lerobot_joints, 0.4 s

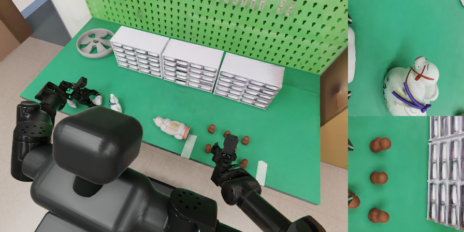R joints -45 -88 91 -135 -85 -3 -45, 393 -299 149, 77 3 -64, 3 -100 0, 55. L joints -43 44 93 8 -116 -33 -72, 443 471 26, 36 -62 -70, -85 -52 3, 80. Camera -16 -218 1040, 46 20 -87, 39 -92 0
{"right_j1.pos": -45.3, "right_j2.pos": -87.7, "right_j3.pos": 90.9, "right_j4.pos": -134.5, "right_j5.pos": -84.8, "right_j6.pos": -3.4, "right_j7.pos": -45.4, "right_grip.pos": 51, "left_j1.pos": -43.2, "left_j2.pos": 44.3, "left_j3.pos": 92.5, "left_j4.pos": 8.1, "left_j5.pos": -116.0, "left_j6.pos": -33.0, "left_j7.pos": -72.2, "left_grip.pos": 75}

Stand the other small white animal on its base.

{"right_j1.pos": -45.3, "right_j2.pos": -87.7, "right_j3.pos": 90.9, "right_j4.pos": -134.5, "right_j5.pos": -84.8, "right_j6.pos": -3.4, "right_j7.pos": -45.4, "right_grip.pos": 52, "left_j1.pos": -39.5, "left_j2.pos": 42.8, "left_j3.pos": 145.7, "left_j4.pos": 8.7, "left_j5.pos": -162.3, "left_j6.pos": -30.4, "left_j7.pos": -74.7, "left_grip.pos": 36}
